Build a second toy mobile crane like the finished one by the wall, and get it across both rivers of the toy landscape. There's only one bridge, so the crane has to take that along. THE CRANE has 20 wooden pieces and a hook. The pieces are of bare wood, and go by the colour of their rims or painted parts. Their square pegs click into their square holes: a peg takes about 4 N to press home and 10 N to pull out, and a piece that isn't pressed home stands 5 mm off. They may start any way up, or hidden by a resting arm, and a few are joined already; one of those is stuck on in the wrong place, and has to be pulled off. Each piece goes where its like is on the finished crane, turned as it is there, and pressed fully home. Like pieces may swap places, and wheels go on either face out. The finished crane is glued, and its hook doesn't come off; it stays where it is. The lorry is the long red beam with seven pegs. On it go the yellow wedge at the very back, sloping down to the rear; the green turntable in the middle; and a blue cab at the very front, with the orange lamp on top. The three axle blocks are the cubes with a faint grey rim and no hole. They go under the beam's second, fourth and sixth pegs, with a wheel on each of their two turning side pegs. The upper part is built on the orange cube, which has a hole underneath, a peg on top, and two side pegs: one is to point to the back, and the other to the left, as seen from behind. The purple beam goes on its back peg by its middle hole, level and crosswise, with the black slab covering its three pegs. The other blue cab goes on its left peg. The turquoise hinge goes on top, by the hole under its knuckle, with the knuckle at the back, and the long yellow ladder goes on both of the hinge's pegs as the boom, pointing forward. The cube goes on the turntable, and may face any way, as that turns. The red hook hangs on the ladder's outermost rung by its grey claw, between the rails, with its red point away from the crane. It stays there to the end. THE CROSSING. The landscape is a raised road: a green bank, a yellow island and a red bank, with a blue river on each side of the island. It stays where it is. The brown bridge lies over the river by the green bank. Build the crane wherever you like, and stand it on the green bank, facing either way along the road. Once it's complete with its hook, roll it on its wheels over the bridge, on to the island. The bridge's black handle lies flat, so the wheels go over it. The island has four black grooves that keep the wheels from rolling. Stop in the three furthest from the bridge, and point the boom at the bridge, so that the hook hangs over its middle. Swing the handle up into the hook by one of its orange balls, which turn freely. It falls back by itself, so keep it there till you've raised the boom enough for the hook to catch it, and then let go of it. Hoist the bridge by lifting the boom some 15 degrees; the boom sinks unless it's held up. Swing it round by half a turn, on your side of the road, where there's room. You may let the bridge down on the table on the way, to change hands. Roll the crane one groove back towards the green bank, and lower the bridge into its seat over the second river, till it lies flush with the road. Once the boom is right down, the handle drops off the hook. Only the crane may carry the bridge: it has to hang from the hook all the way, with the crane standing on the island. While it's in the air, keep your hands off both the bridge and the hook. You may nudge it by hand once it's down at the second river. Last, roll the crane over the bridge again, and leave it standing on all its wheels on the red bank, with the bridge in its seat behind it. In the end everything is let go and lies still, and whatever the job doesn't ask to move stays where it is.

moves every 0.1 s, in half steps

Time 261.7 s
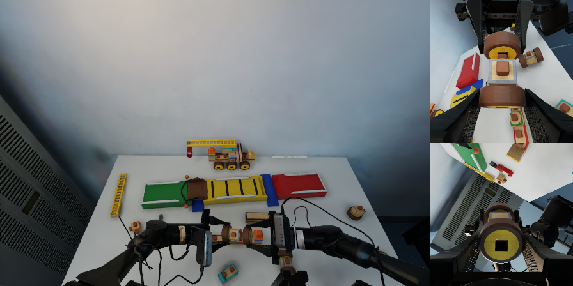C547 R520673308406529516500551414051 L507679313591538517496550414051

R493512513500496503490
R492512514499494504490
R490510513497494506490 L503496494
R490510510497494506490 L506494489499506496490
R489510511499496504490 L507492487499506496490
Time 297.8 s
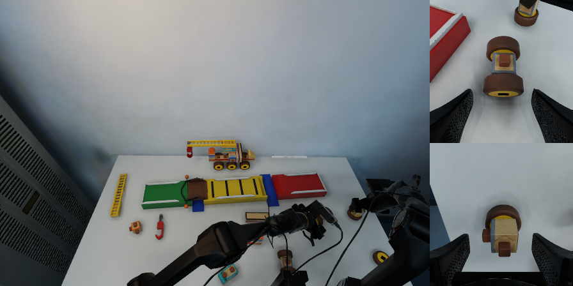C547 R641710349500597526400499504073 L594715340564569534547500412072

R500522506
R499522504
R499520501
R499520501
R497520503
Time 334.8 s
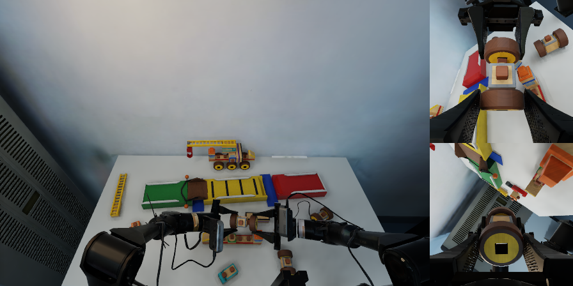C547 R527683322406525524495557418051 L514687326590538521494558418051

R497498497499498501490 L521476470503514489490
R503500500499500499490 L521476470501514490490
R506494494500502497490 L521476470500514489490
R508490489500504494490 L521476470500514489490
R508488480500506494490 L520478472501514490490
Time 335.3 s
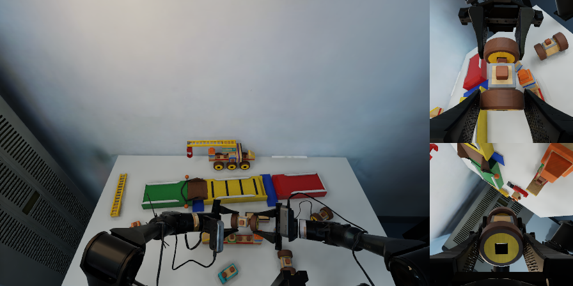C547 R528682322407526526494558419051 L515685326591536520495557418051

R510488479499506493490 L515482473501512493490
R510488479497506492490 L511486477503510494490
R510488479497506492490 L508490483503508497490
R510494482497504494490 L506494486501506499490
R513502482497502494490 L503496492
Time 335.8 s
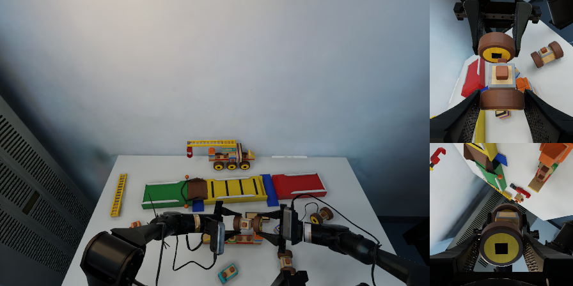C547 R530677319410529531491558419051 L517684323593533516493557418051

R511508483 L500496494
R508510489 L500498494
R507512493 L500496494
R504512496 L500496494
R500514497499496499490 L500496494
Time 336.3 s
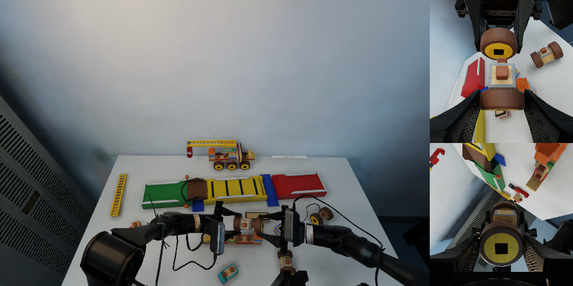C547 R530677318410530531492558419051 L517684323593533516493557418051

R497514497 L500498494
R496514499500494500490 L500496494
R496510499 L500498494
R497506497 L500498497
R499504499 L500498497
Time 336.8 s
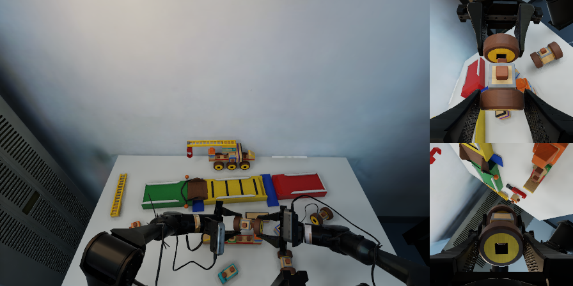C547 R530679318409530529494558419051 L517684323593533515493558419051

R499504499 L500498497
R499504499
R500504497
R500504497
R500504497
R500504497
R500504497
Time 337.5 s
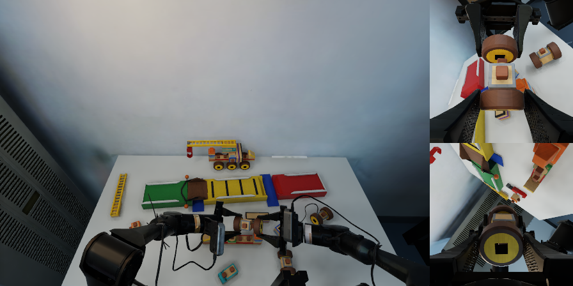C547 R530678318409530529494558419051 L517684322593534515492558419051

R500504497
R500504497
R501504499
R501504499
hold
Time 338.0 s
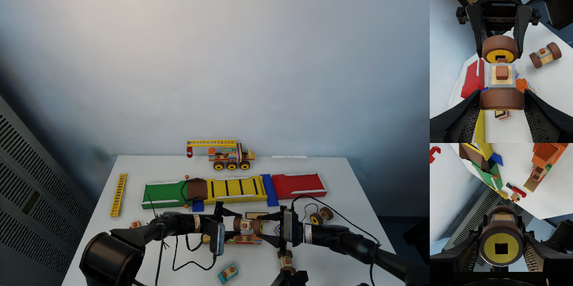C547 R530679318409530528494558419051 L517684322593533515492558419051

hold
hold
R500504500
hold
R500504503500500503490
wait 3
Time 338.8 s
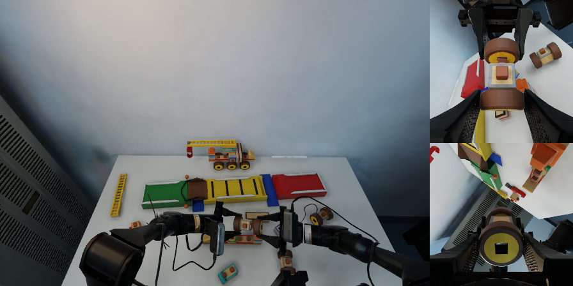C547 R530680318409529528494558419051 L517684322593533515492558419051

hold
hold
R496502501
R492504503
R489508506500496503490
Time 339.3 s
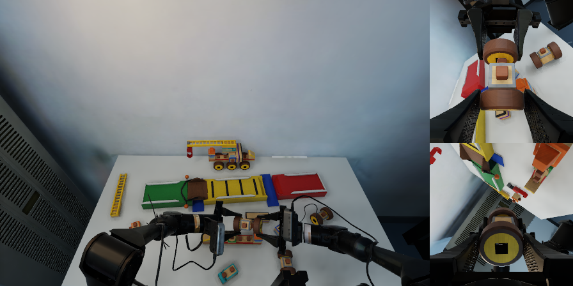C547 R530680319409528529492558419051 L517684323593534515492558419051

R487512510499492504490
R486512511499490504490 L503498494
R486510511501490504490 L504494493
R484508510503490503490 L507492490500504494490
R487506507501492501490 L510488487501506493490
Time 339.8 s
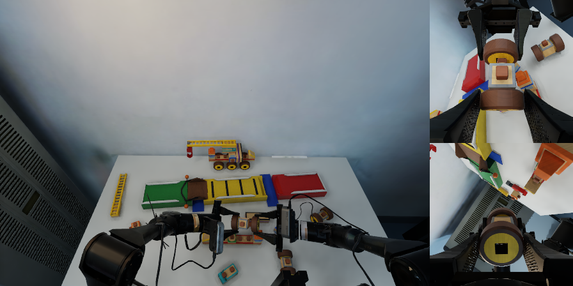C547 R528682321407525525493556417051 L515686325591537518493558419051

R486506506501492501490 L513486484501508493490
R483506509501492501490 L516484482500508492490
R483506506503492500490 L517482480500510492490
R486502503503494500490 L520480477500512489490
R487500499501494499490 L520478474500512489490
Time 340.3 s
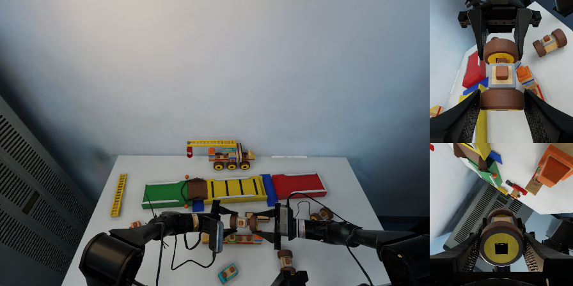C547 R527684323406524523494555417051 L514687326590539520494558419051

R489500497501494499490 L521478473500512489490
R489500497501494499490 L521478473500512489490
R489500497503494497490 L521478473500512489490
R489500497503494497490 L521478473500512489490
R489498497501494499490 L521478473500512489490
R489498497503494497490 L521478473500512489490
R493500499501496499490 L521478473500512489490
R496500499 L521478473500512489490
R500496497501500499490 L521478473500512489490
R504494496500502497490 L521478473500514489490
R507492490500504494490 L521478473500514489490
R510488487499506493490 L518480476500512489490
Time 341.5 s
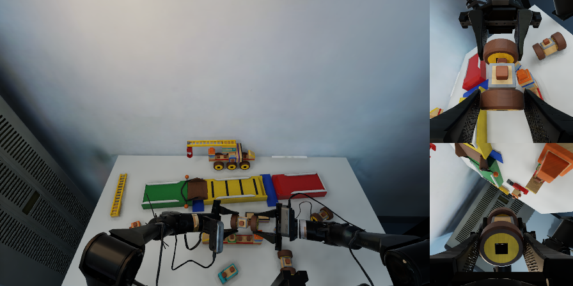C547 R528682322406524525492555417051 L515685325591537519494558419051

R508488486499506490490 L517484477500510492490
R508490486499506490490 L513488482501508493490
R510490484499506490490 L510492487501506496490
R510488484499504490490 L507494490
R511492486499504490490 L503498494
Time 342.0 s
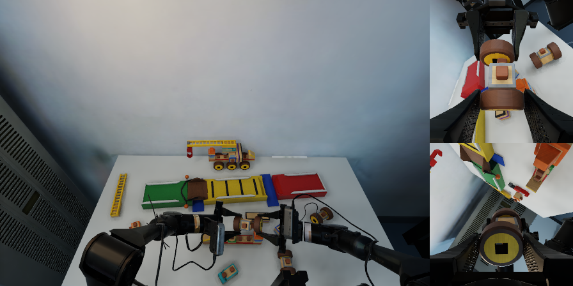C547 R530679319409528529490555417051 L517683322593533515492558419051

R511494486500502492490
R510498490500500494490
R506502492
R506504494 L499504501
R503502494 L499504501
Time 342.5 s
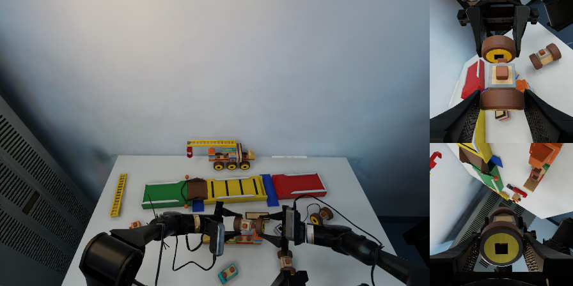C547 R531678318409530530491555417051 L517683322593533514492558419051

R501500496
R501500496 L499502501
R501500496 L499504501
R501500496 L497504503
R501500496 L497504503
R501500496 L499504504
L499504504
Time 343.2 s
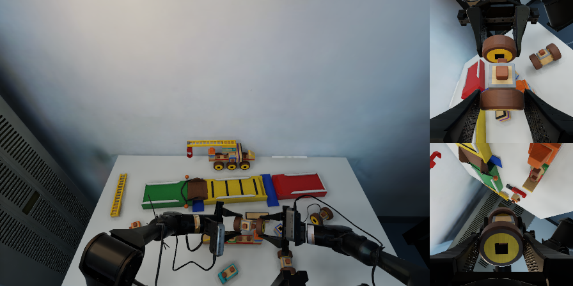C547 R532678318409531529492555417051 L517683322593533514492559419051

L497504503
L497504503
L497504503
L499504504
L497504503
L497504503
L500504503
L499504504
L497504503
L497504503
L497504503
L499504504
L499504504
L497504503
L497504503
L500504503
L499504501
L497504503
R497500500503500500490 L497504503
R494500500504500501490 L499504504
R490502499507498501490 L499504501
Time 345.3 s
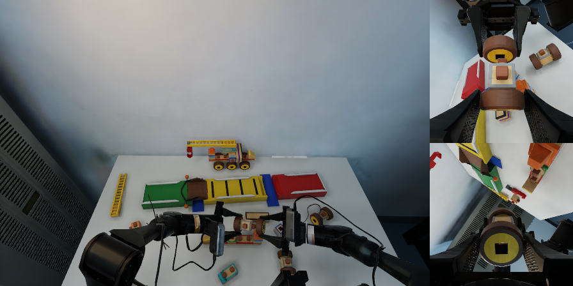C547 R532679318410531530492556417051 L517683322593533514492559419051

R489502500507500504490 L499504501
R492502500 L497504503
R496502501 L497504503
R497502500 L499504501
R497504500 L500504503
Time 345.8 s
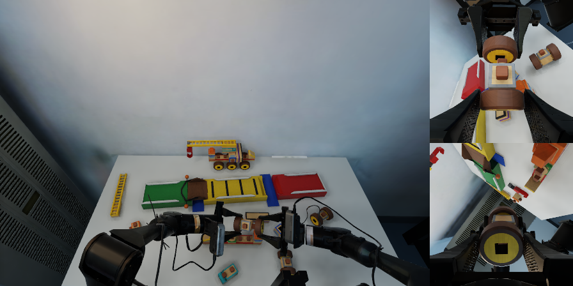C547 R531678317409529531492559420051 L517683322593533514492559419051

R497504500 L497504503
L497504503
L499504504
L499504501
L499504501
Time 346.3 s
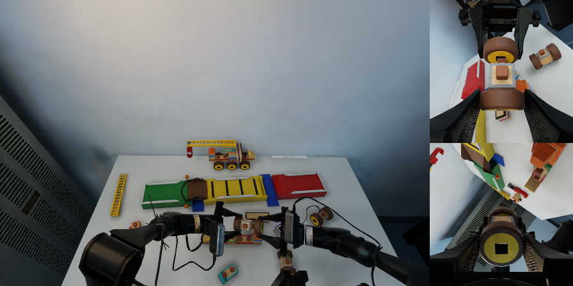C547 R530679317409529531491558419051 L517683322593533514492559419051

L497504503
L499504504
L499504504
L499504501
L497504503
L497504503
L500504503
L499504501
L497504503
L497504503
L500504503
L499504501
L497504503
L497504503
L499504504
L499504501
L499504501
R499500499500498500490 L499504504
L499504504
L499504501
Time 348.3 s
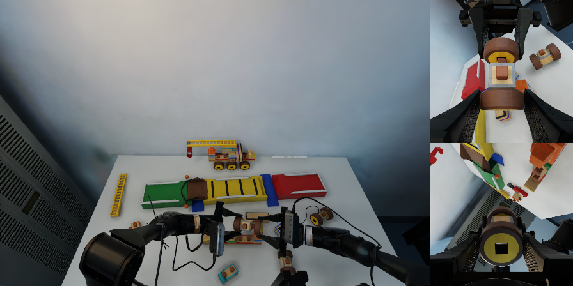C547 R530679317409528530491558419051 L517683322593533514492559419051

L497504503
L497504503
L499504501
L499504501
L497504503
L499504504
L500504503
L499504501
L497504503
L497504503
L499504504
L499504501
L499504501
L499504504
L499504504
L499504501
L499504501
L499504504
L497504503
L497504503
L500504503
L499504501
L497504503
L497504503
R501500499 L499504501
L499504501
L499504504
L497504503
L499504501
L500504503
L497504503
L497504503
L499504504
L499504501
L499504501
L499504504
L499504504
L497504503
L497504503
L499504501
L499504501
L499504504
L499504504
L499504501
L497504503
L497504503
L497504503
L499504501
L499504501
L499504501
R496502501 L499504501
R490504504 L499504501
R489504503 L499504501
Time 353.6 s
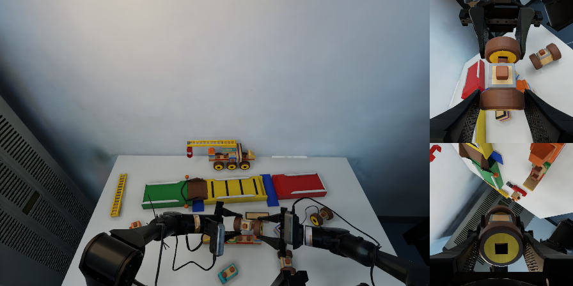C547 R530679317409528529493559419051 L517683322593533515492559420051

R492504506 L499504501
R494504508
R497504508
R496508513499498501490
R494514517497494503490
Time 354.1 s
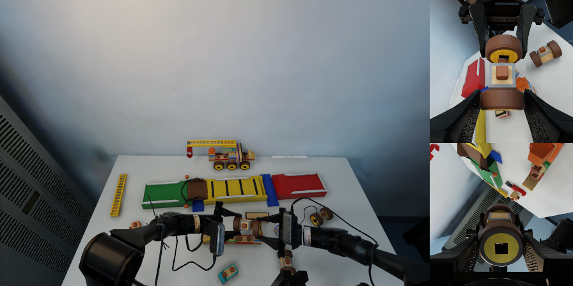C547 R529680317408528528493558419051 L516684323593534516492559419051

R490512518497492506490 L501496499
R489510520499492504490 L503492497
R489512520500492503490 L507492493499504496490
R490510516 L510490490500506494490
R489510514501496501490 L511486486499508493490
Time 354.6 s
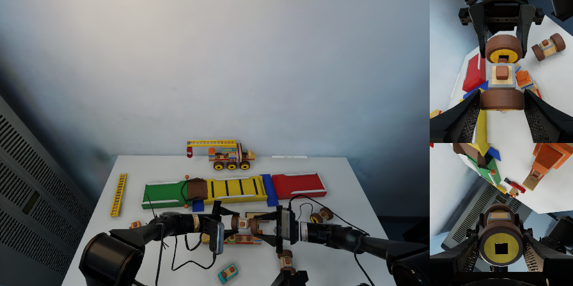C547 R528682319406525524494557418051 L515686325591537519493558419051

R486510514501496501490 L513484484499510493490
R487508513 L514484483500510492490
R490506510 L517482480500510492490
R492504509 L518478479501512490490
R492502509 L518478479501512490490
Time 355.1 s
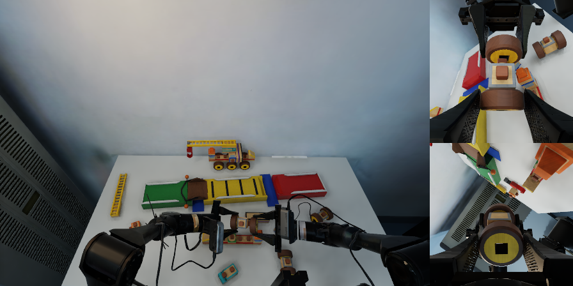C547 R527683320406524522495557418051 L514686325590538520494558419051

R492502509 L520478477501512490490
R493502507 L520478477501512490490
R493502507 L520478477501512490490
R493502507 L520478477501512490490
R493502507 L520478477501512490490
R497500503 L520478477501512490490
R501498501 L520478477501512490490
R504492496500504497490 L520478477501512490490
R507488490500506494490 L518478476501512490490
R508486489499508493490 L514482480500512492490
R508486489499508493490 L511486486501510496490
R508488489499508493490 L507490490503506497490
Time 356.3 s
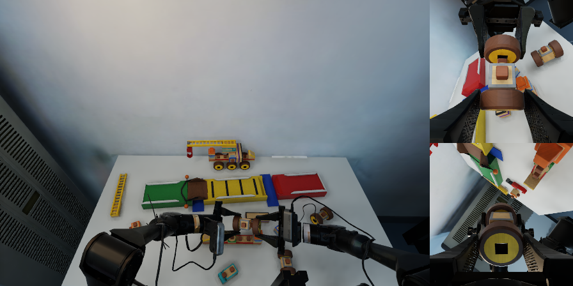C547 R529679318407526526494559419051 L516684323593534517493558419051

R507488487497508492490 L506496494
R510494487496506493490
R514496491497504494490 L499500504
R510502496 L494502508
R507504501 L494502508
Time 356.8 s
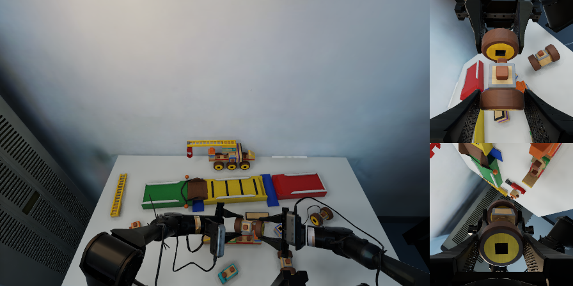C547 R530677315408529528494559419051 L518683321594532514492558419051

R504506504 L494502508
R503508508 L494502508
R503510514497504500490 L494502508
R501512516 L494502508
R497510514 L494502508
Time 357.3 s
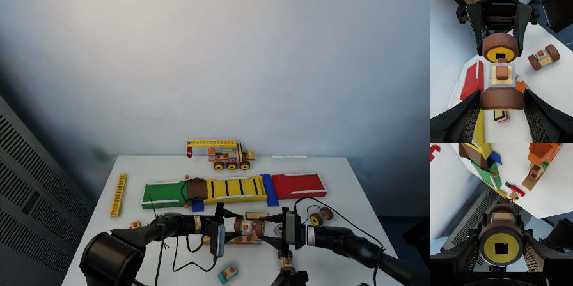C547 R531678316409530528494559419051 L518683321594532514492559419051

R494504511 L496502507
R494502508 L496502507
R497502508 L497502506
R497502508 L497502506
R499502507 L497502506
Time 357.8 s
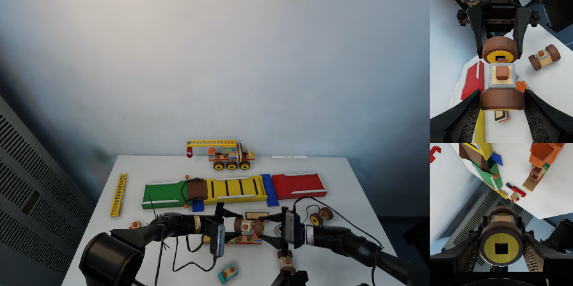C547 R531678317409530529493558419051 L517683321594532514492559420051

R497502506 L497504506
R497500506 L497504506
R499500507 L497504506
R499502507 L497504506
R499502507 L497504506
R497502506 L497504506
R497502506 L499502504
R499502507 L499502504
R499502507
R499502507
R497502506
R497502506
R499502507
R499502507
R499502507
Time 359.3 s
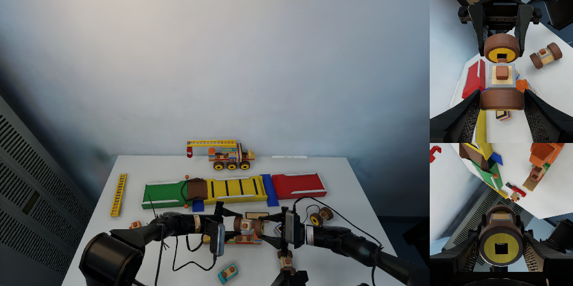C547 R531678317409529529493558419051 L517683322593533515492559420051

R497502506
R497502506
R499502507
R499502507
R499502507
R497502506
R501504507500502503490
R503506508
R500506508
R497504508
R497502508
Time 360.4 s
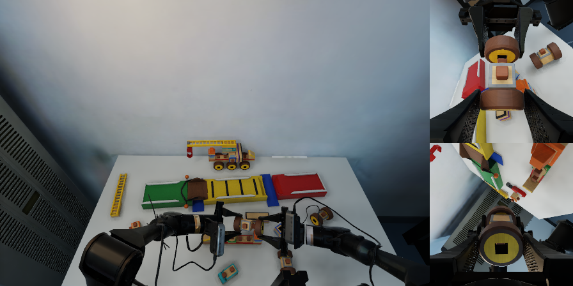C547 R531679317409529529493559420051 L517683322593533515492559420051

R497502506
R497502506
R497502506
R499504504
R499502504
R499502504
R499504504
R499504504
R499504504
R499502504
R499502504
R499502504
R499502504
R499502504
R499502504
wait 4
